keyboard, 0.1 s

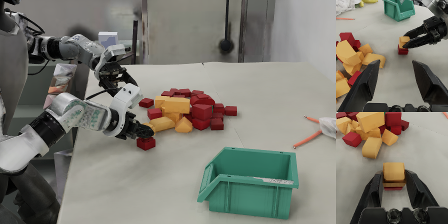R -55 475 997, 65 50 58, 66 1 -75, 31. L -100 422 1106, 59 38 -71, -76 -2 -64, 52. Camera 516, 0 39 92, 100 0 0

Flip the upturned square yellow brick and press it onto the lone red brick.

R> f2 s1 x31
